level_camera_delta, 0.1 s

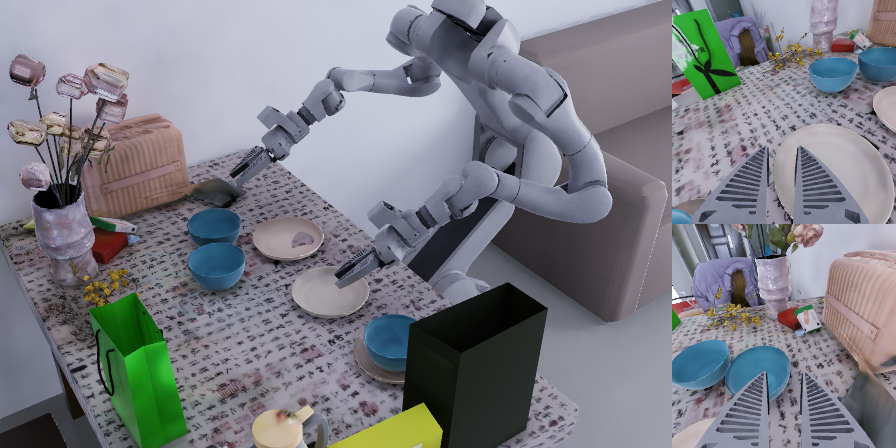R -272 1127 1879, -75 55 -37, -39 9 91, 43. L 13 1171 1483, -78 61 -13, -4 16 99, 36. Camera 1288, 0 56 83, 100 0 0

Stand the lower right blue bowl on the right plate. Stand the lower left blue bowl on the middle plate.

R490505493497512496501 L444494531498524502504
